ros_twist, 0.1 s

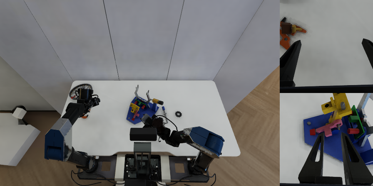R 248 -1 124, 70 62 -37, 71 -64 28, 26. L 333 328 156, 62 11 -78, 34 -93 14, 95. Camera -139 4 951, 57 2 -82, 2 -100 -1

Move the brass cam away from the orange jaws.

right_twist: {linear: {x: -0.045, y: -0.017, z: 0.065}, angular: {x: 0.40, y: 0.27, z: -0.12}}
right_gripper: {position: 0.027}
left_twist: {linear: {x: 0.005, y: 0.023, z: -0.025}, angular: {x: -0.21, y: 0.10, z: 0.45}}
left_gripper: {position: 0.097}
